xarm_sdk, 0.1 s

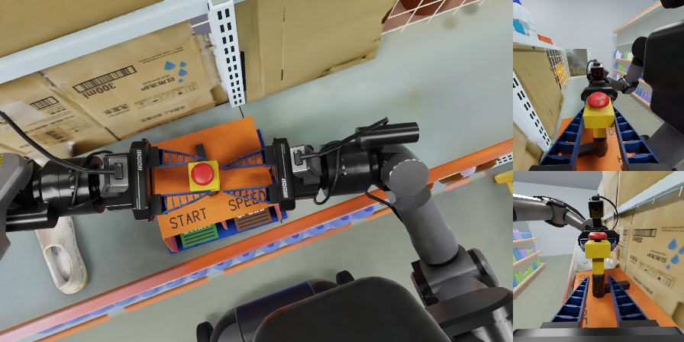R 327 16 169, 23 97 0, 97 -23 0, 35. L 336 55 220, -24 -97 -2, -97 24 -1, 44. Camera 205 11 846, 18 -6 -98, -33 -94 0
right.set_servo_cartesian([326.9, 15.9, 169.0, 177.6, -89.8, 79.2])
right.set_gripper_position(297)
left.set_servo_cartesian([335.6, 55.4, 220.4, -158.7, -88.9, -124.9])
left.set_gripper_position(370)

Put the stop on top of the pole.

right.set_servo_cartesian([326.9, 15.9, 169.0, 196.3, -89.7, 60.5])
right.set_gripper_position(299)
left.set_servo_cartesian([335.7, 55.4, 217.2, -165.6, -88.8, -118.0])
left.set_gripper_position(0)
